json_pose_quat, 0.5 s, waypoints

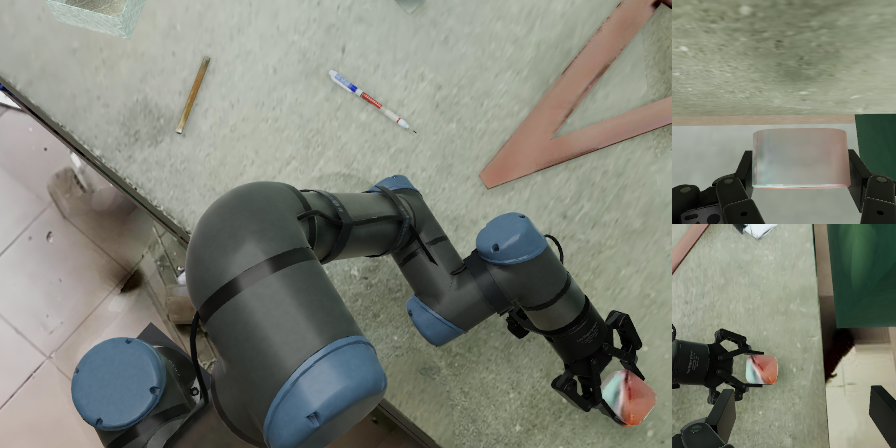R 371 -320 410, 47 -2 -88, -1 -100 2, 88. L 424 -261 97, -5 -81 -58, 100 -5 -2, 61. Camera 85 -34 1262, 22 19 -96, 64 -77 0
{"right": {"position": [0.371, -0.320, 0.410], "rotation": [0.012, 0.970, 0.000, 0.244], "gripper": 0.088}, "left": {"position": [0.424, -0.261, 0.097], "rotation": [0.312, 0.640, 0.616, -0.337], "gripper": 0.061}}

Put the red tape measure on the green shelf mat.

{"left": {"position": [0.380, -0.079, 0.110], "rotation": [0.289, 0.556, 0.710, -0.322], "gripper": 0.021}}
